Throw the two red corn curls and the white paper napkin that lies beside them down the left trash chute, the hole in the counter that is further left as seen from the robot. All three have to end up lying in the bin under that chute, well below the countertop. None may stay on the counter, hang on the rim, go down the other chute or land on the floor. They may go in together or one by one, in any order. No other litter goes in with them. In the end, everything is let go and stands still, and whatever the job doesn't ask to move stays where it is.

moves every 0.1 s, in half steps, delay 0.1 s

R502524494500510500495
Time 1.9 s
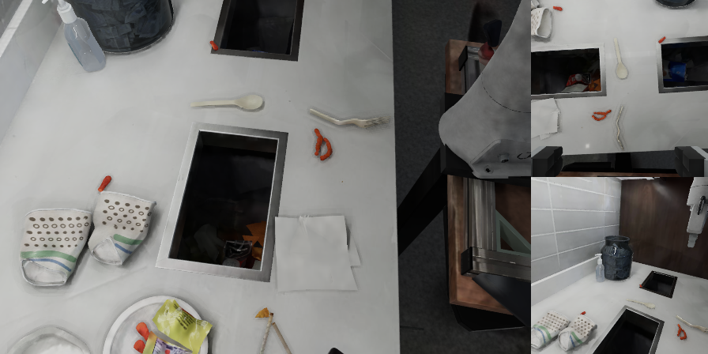C563 R516587373501600499519501598079e630506352

R503550486500520500500
R506578479500532500494
R511602472501538498500
R512600475501534498500
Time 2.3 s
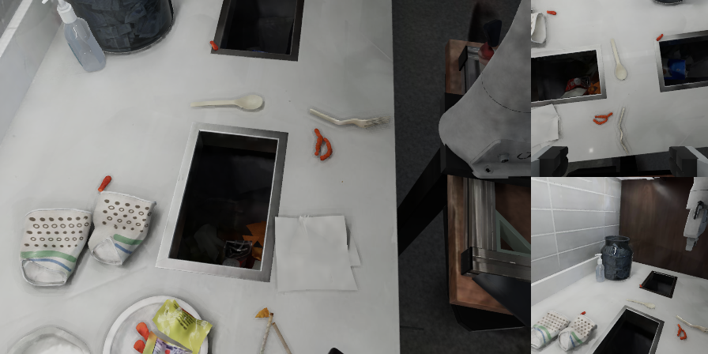C563 R516592371500600499527501596067e630506352

R511602477499536497496
R511600478499538497500
R509590482499536497500
R510596480499538497500
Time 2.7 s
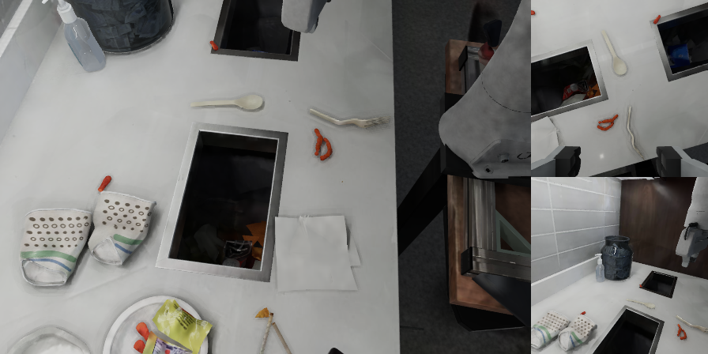C563 R517605367500600499543501590055e625504351

R510600480499540497500
R511592483501536498500
R512598481501538496493
R513600479500540496493
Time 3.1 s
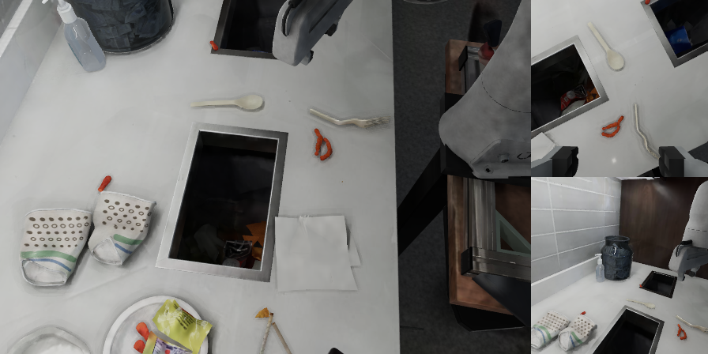C563 R518617364499600499558501582056e617502351

R512594481500536496495
R512598481500538496500
R513602479499540497496
R512594481499536497500
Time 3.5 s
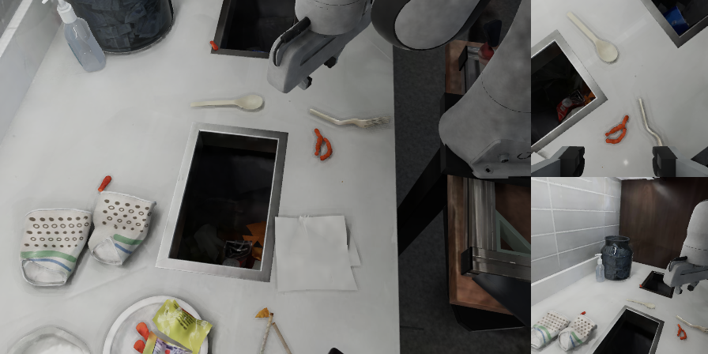C563 R519629361499600500571501570048e605500352

R514594482498536495491
R514590482498534495500
R510582485499530497500
R510572485499526497500
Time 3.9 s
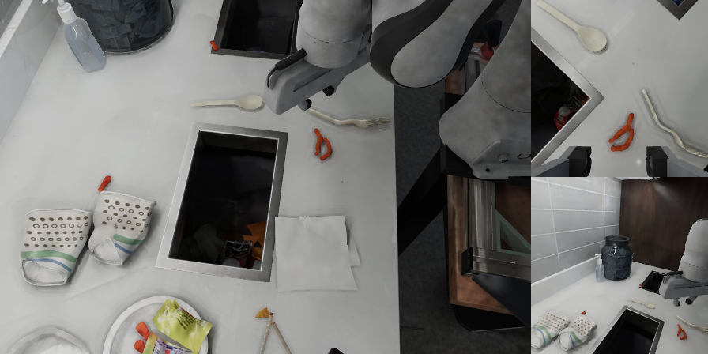C563 R520641358499600500582501557038e590500354

R510552491500518496500
R507544492499514497500
R505536493499512497500
R501532492498512499500
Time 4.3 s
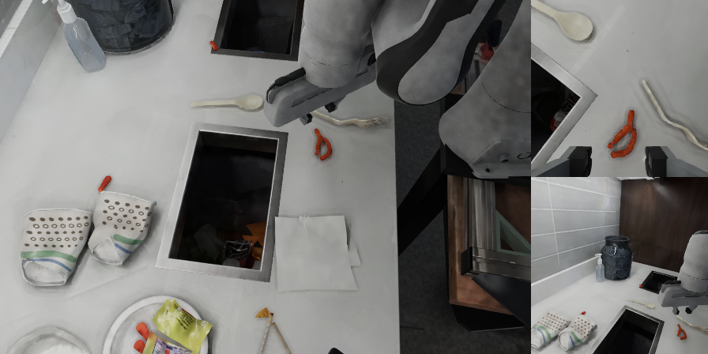C563 R521648356499600501587500549038e579501356

R502532494499512497500
R501532496499512497500
R500534496499512497500
R499534491497510497500
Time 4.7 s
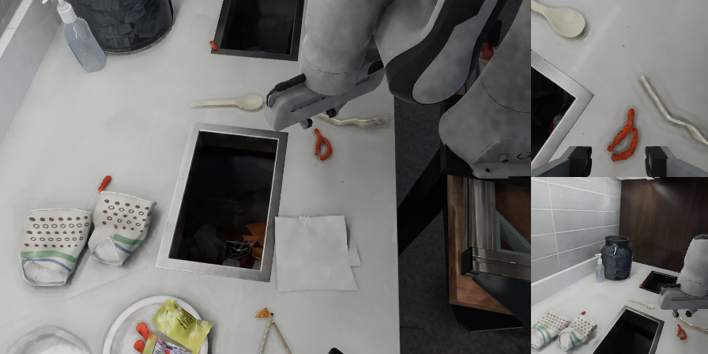C563 R522650356499600501589500545038e575502359

R500530489497508497500
R499524491497504497500
R498518493
R498514495
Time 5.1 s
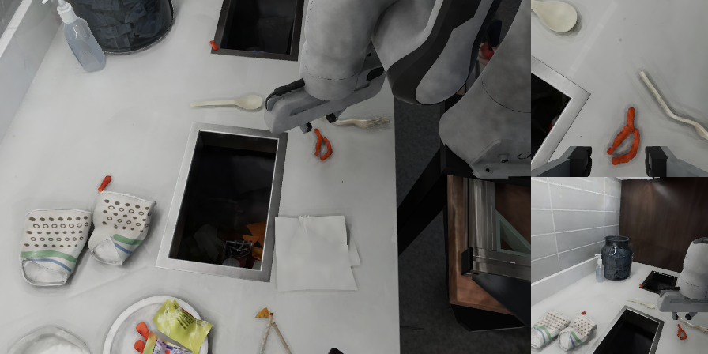C563 R522653355500600500591500542038e571504360

R497512497
R497510497
R499510497
R499508497
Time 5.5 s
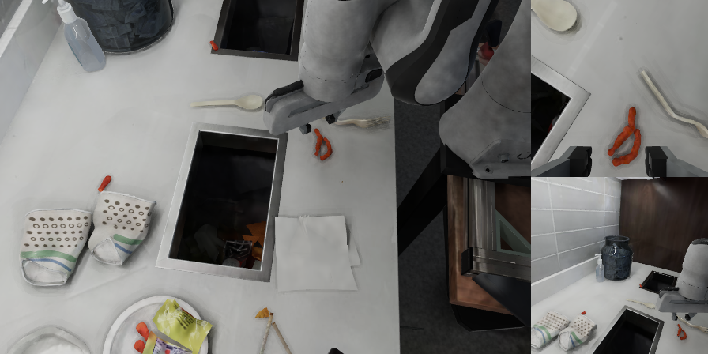C563 R522654355500600500591500542038e570504360

R499506497
hold
hold
hold
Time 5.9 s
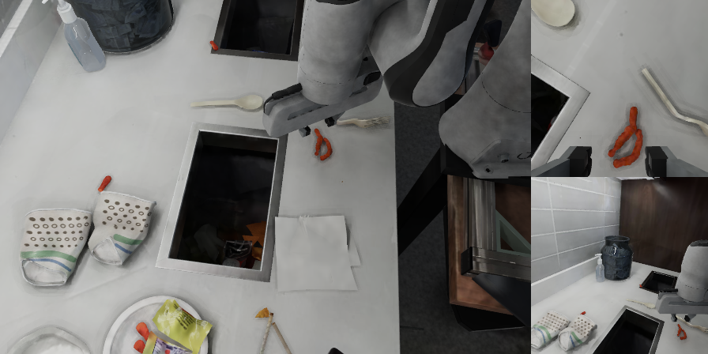C563 R522655355501600500591500541038e568505361

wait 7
R502508507
R503518514
R503528519
R506540517
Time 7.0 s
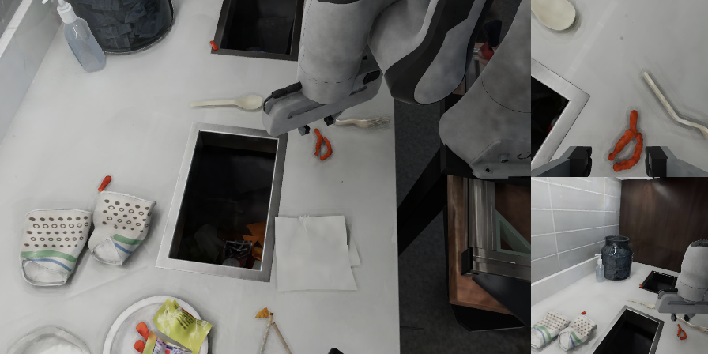C563 R522655356500600500591500542038e567505361

R505546515
R503550514
R500542511
R498538510
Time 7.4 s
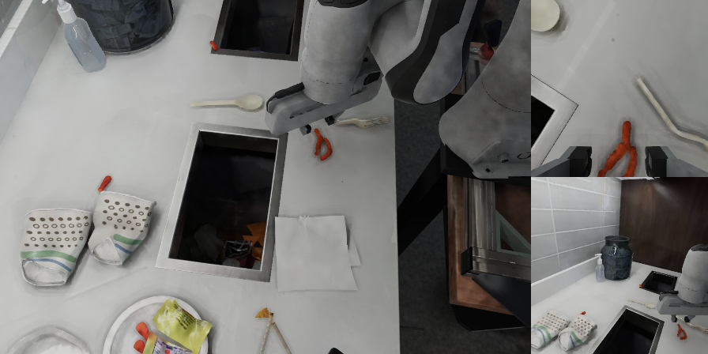C563 R523659359499600500591501541038e561508361

R498534510
R499528508
R500526506
R500526504
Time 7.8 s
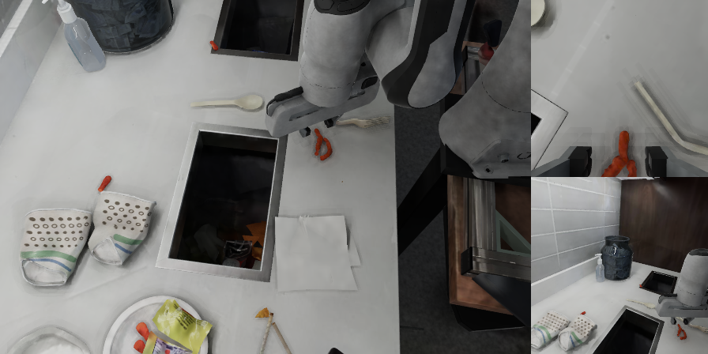C563 R523663360500600500591500540038e556511361

R501526503
R503526503
R501526503
R501524503
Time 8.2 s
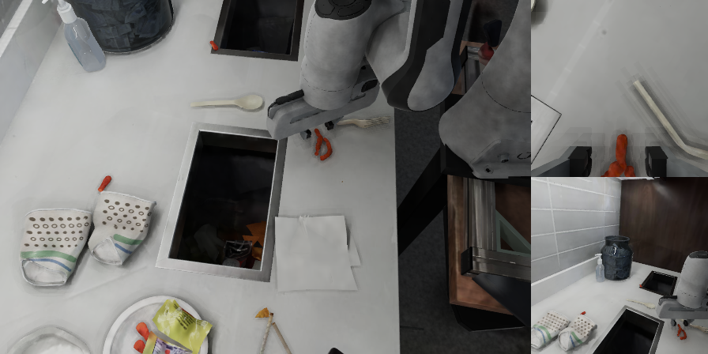C563 R523665360500600500591500541038e553512360

R499520504
R499516504
R497512503
R497510503
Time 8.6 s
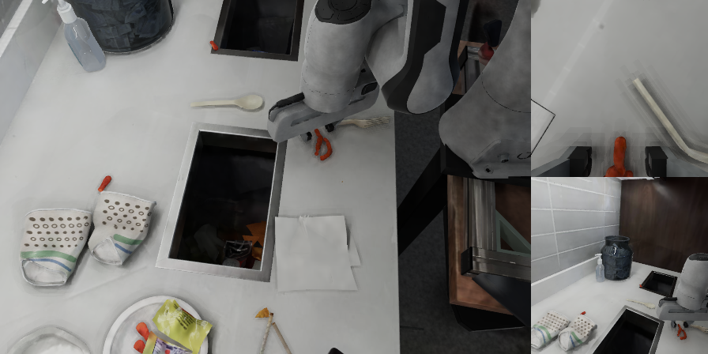C563 R524666360500600500591500541038e551514360

R499510504
R499510504
R499508504
R499506502
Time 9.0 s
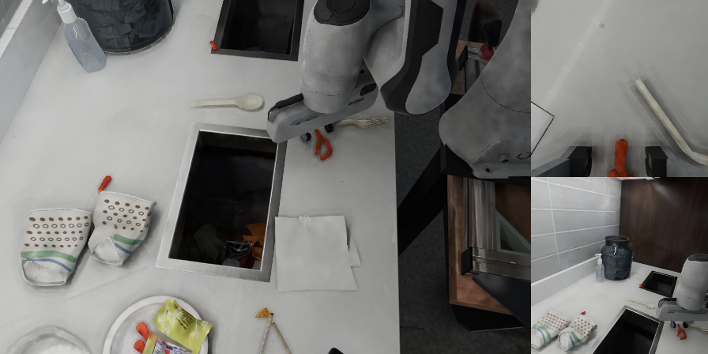C563 R523667360500600500591500541038e550514360

hold
hold
R500500500
hold
hold
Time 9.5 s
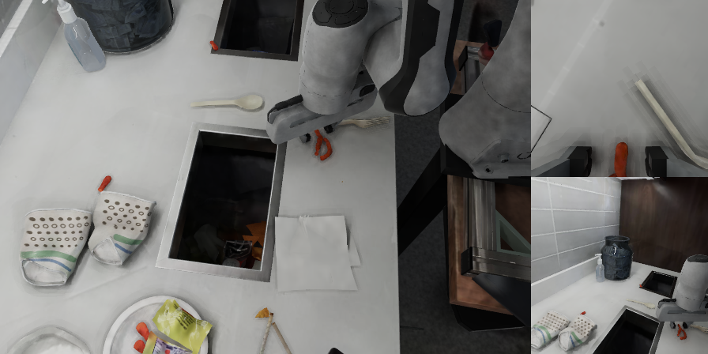C563 R523668360501600500591500541038e549515360

hold
hold
hold
R500500500500500500495
R500500500500500500495
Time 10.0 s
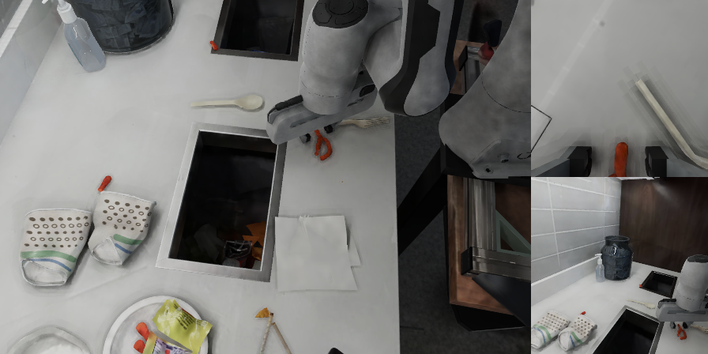C563 R523668360501600500591500541037e549515359

R500500500500500500491
R499498497500500500491
R501498498500500500495
R501496498500500500491
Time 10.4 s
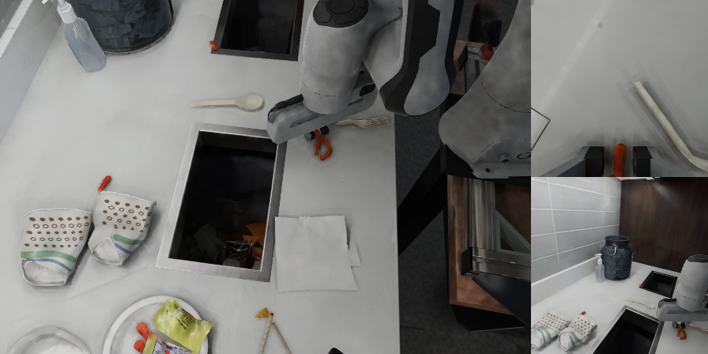C563 R524668360500600500591500541019e549515359

R499498497500500500492
R499498497500500500495
R501498498500500500495
R501498498500500500495
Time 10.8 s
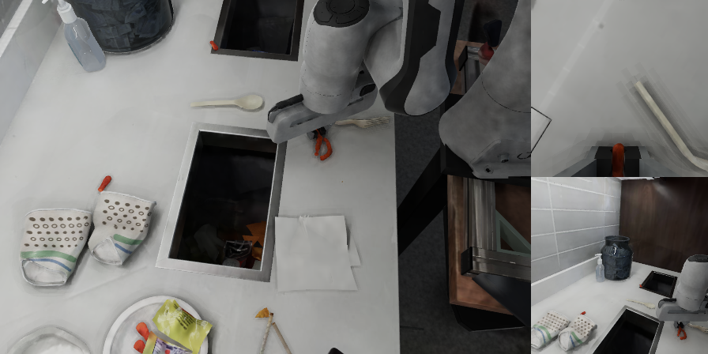C563 R523668360500600500591500541007e550515359

R501498498498500499495
R501498498500500500495
R503498499500500500495
R501478498500500500506
R499456497
R486442492500504500500
R474430490500506500500
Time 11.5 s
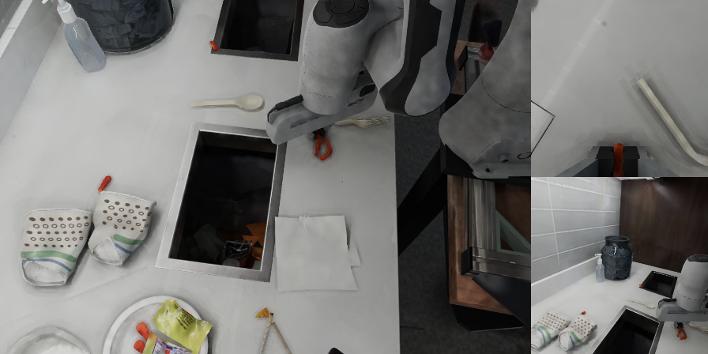C563 R523667359500600500591500542006e551514360

R452438481500514500500
R435452474502520501500
R429470472503522499500
R424486463503524499500
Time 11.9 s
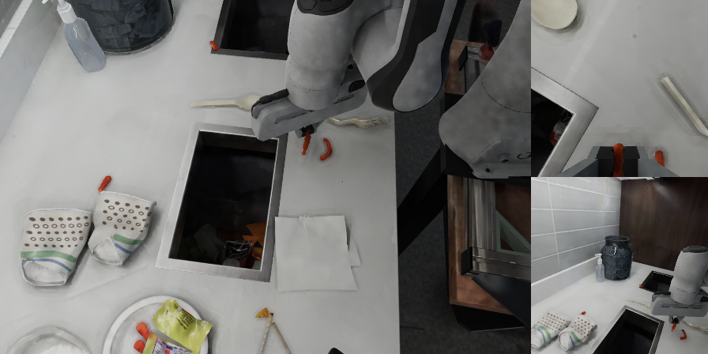C563 R516660356500600499593501538006e558510361

R419496459503524497500
R417504459501524496500
R416510456501524496500
R423514456501524496500
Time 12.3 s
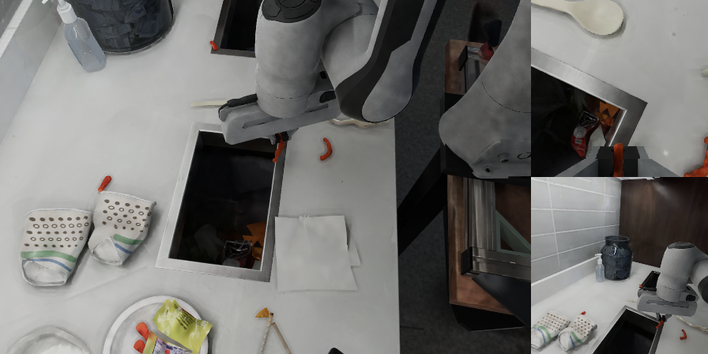C563 R504658350499600499596502529006e557510359

R431514462501522496500
R443514471501518496500
R458510481501516496500
R466508489501514496500
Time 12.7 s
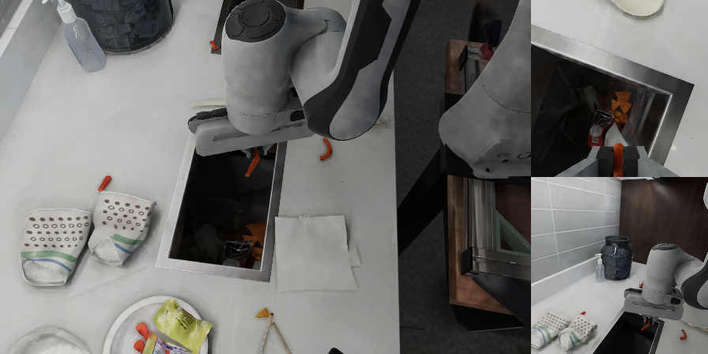C563 R494660344498600499598502521006e552513357

R471504491501512496500
R473502492501512496500
R476500490501512496500
R478500489503512497500
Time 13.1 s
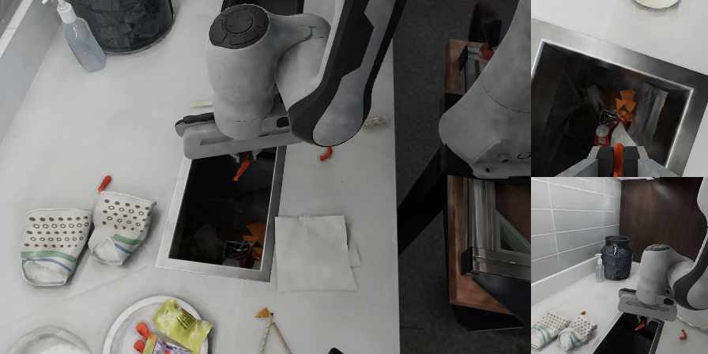C563 R490660343499600499598501518006e549515356

R481500488503510497500
R480502490503510497500
R485502494503510497500
R489502500503508497500
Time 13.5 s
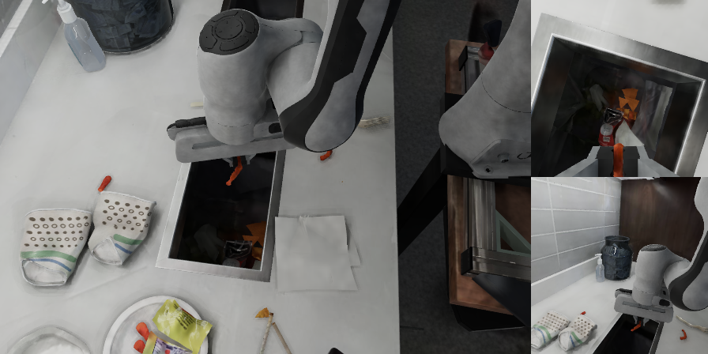C563 R487660340499600499599501516006e548516355

R494500504503508497500
R495500507503506497500
R497498507503506497500
R496498505503506497500
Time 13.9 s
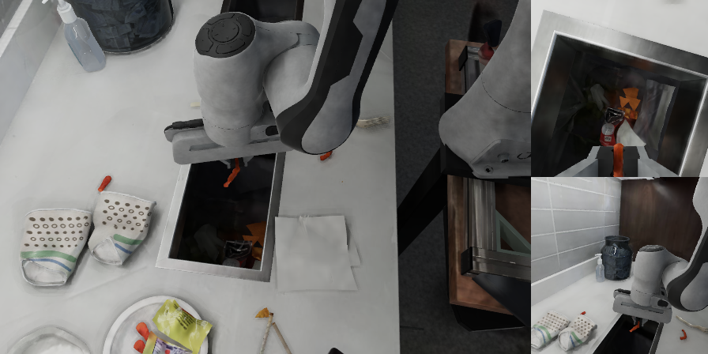C563 R486661340499600499599501515006e547517355

R496498505503506499500
hold
hold
hold
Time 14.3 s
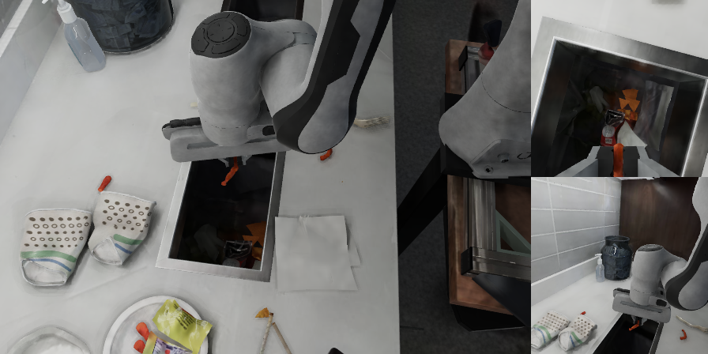C563 R486661341500600500599500512006e547517354

hold
hold
R502500501500498500520
R502500501500498500520
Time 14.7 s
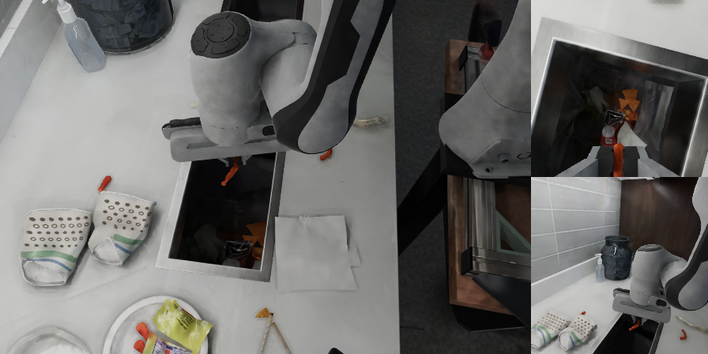C563 R486661341500600500599500512009e547517354

R502500501500498500514
hold
hold
hold
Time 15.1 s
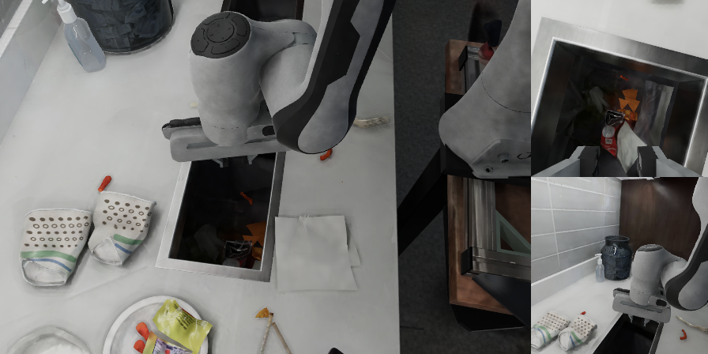C563 R486661341500600500599500512026e547517354

R521498506
R543496511
R572492520500500500507
R593488526499500502507
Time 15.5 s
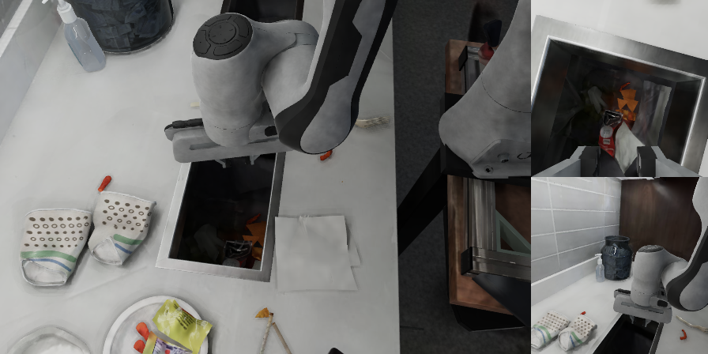C563 R488661341501600500599499512026e548516354

R592480528499500504506
R598472530499500504506
R601466532500498506506
R595466531500498506505
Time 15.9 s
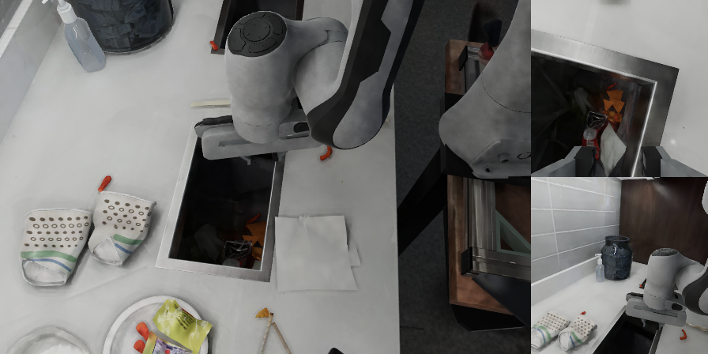C563 R500662344503600500599497512032e551514355

R593468531500498506507
R587470526500498506507
R575472523500498506505
R565474520500498506500
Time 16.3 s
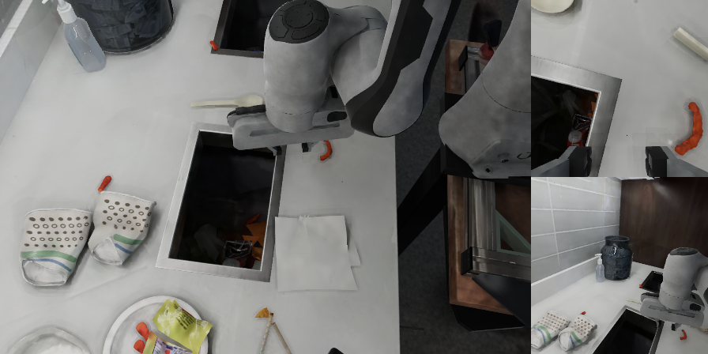C563 R512661347503600501599497511038e556510356

R551476514498496506500
R541478510498496506505
R535478510498496506505
R532480513500496506500
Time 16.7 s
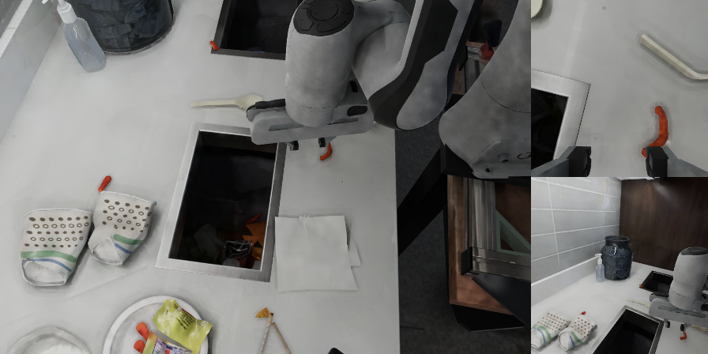C563 R519660349503600501599497511039e560509356

R530480512499496508500
R529480514499496508500
R530480510498496506500
R529480509498496506500
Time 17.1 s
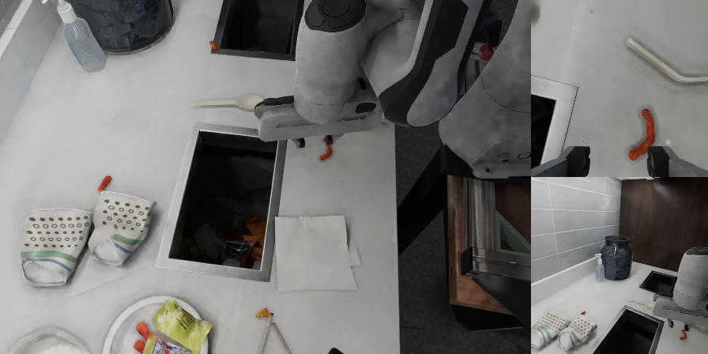C563 R522660350503600501599497511040e561508356

R520480508498496506500
R515480506500496506500
R510482506500496506500
R510482506500496506500
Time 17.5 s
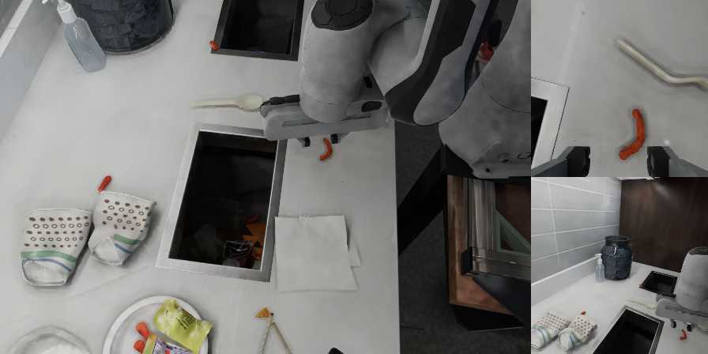C563 R523659350503600501599497511040e562507356

R509484504498496506500
R509484504498498506500
R507488503
R506492502
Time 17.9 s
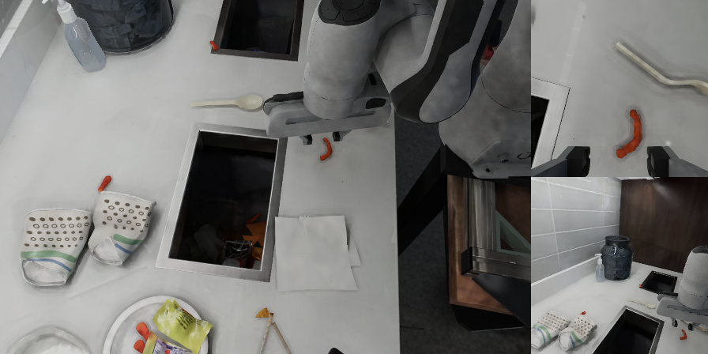C563 R524658351501600500599499512040e564506356

hold
hold
R496504500
R496506500
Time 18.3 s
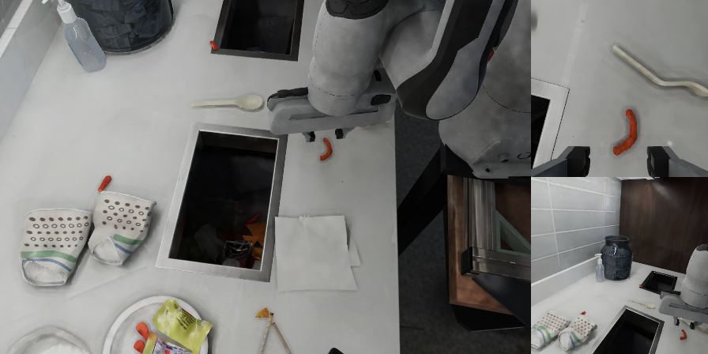C563 R525656351500600500599500513040e566505357

R496506500
R496506499
R496506499
R496506499
R496506499
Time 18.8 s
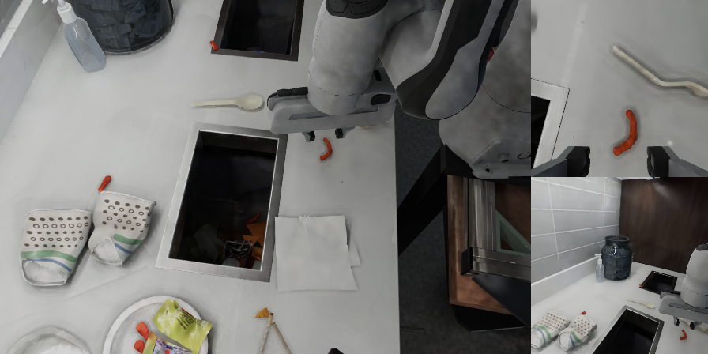C563 R525656351500600500599500512040e566505357

R496506499
R501516503
R504526506
R509536510
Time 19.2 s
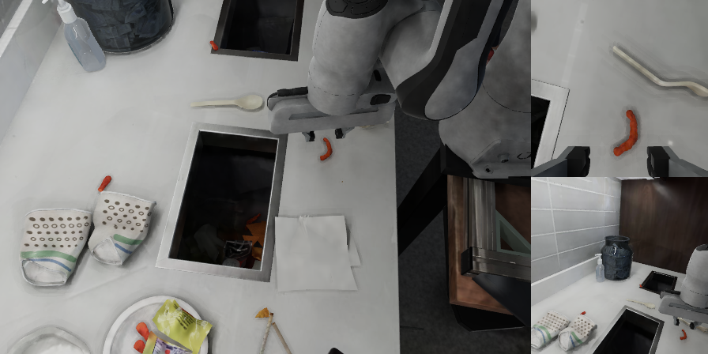C563 R525657351499600500599501512040e565506357

R513542511
R511536511
R508532507
R503528508
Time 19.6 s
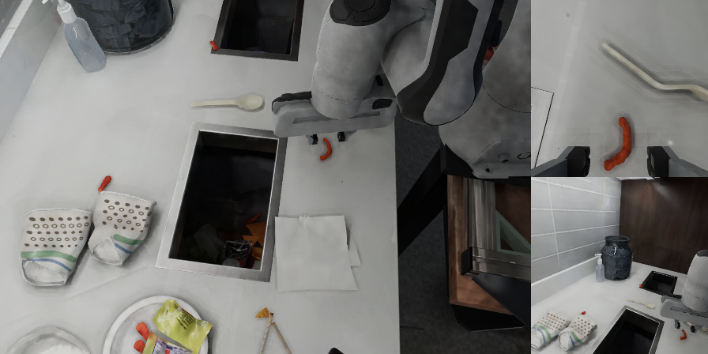C563 R527661352500600499599500512040e559509356

R500520506
R500520506
R500520504
R500520504
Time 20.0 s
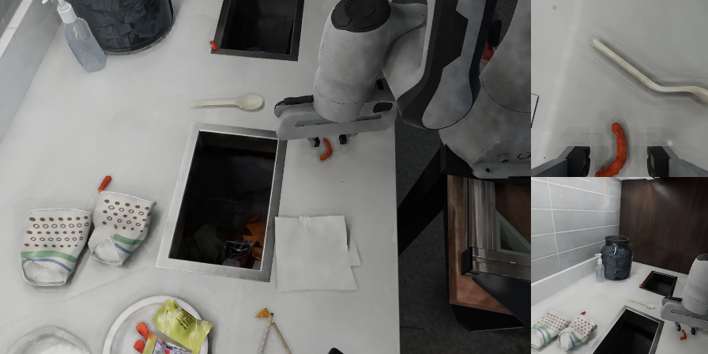C563 R528664353500600499599500512040e555511356

R501520503
R499518504
R497518503
R494514504
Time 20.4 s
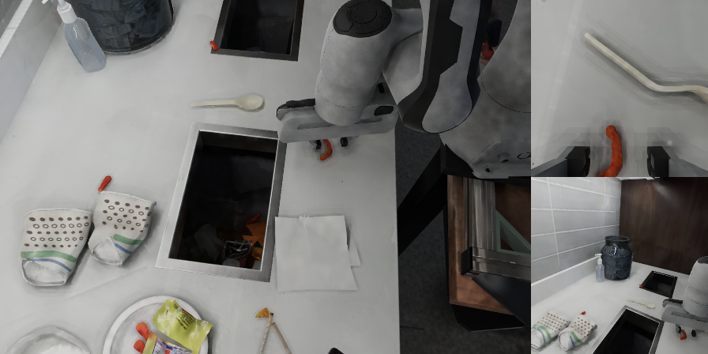C563 R529666353500600499599500512040e552513355

R494510504
R494506504
R494504504
R494502504
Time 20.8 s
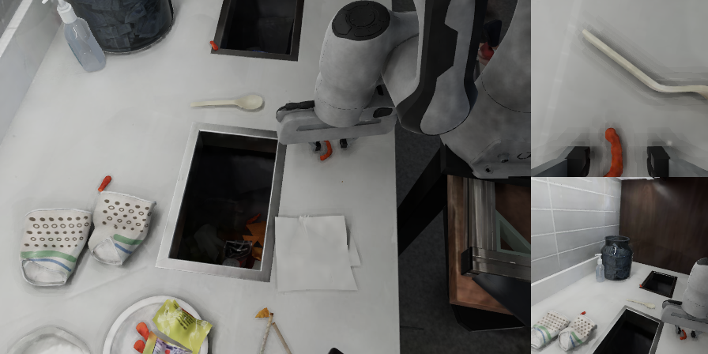C563 R529667353500600499599500512040e551514355

R497502503
hold
hold
hold
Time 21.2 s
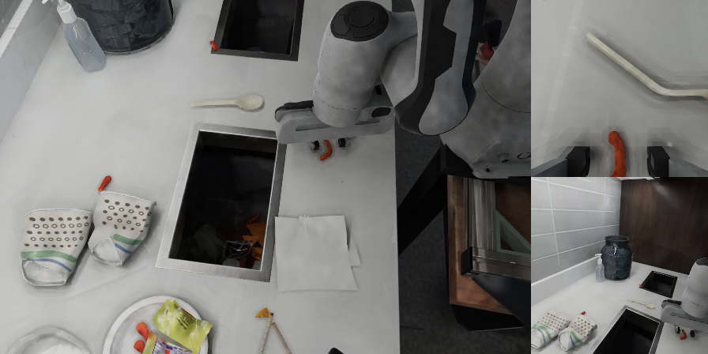C563 R528667353500600500599500512040e551514354

hold
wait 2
R500500500500500500495
R500500500500500500495
R500500500500500500495
